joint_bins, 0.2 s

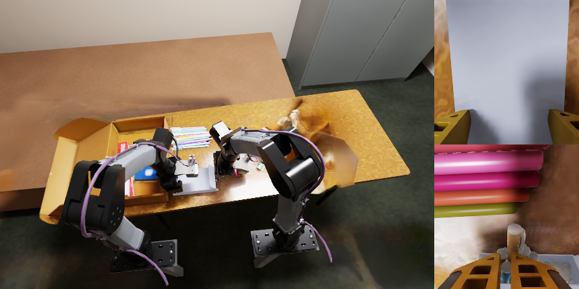R joints 28 103 57 -36 -15 117, 266 -40 22, 0 29 -96, -100 -3 -1, 4. L joints -16 93 49 -41 18 73, 246 104 41, -1 -31 -95, -100 1 0, 60. Camera -128 -14 854, 53 -3 -85, -10 -99 -2

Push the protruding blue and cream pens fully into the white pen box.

125 122 127 119 133 121 11 128 128 128 128 128 128 166
